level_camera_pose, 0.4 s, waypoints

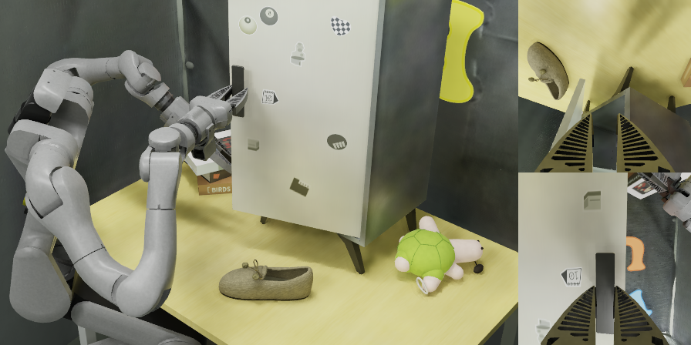R -53 899 1833, 45 0 89, -89 0 45, 31. L -79 1184 1956, 72 66 -21, 14 15 98, 40. Camera 1419, 0 53 85, 100 0 0
R487725708545500589411500545031 L480796739572566479514515598040

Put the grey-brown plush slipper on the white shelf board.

R485725702545500589411500545025 L483798736571567479515514598039
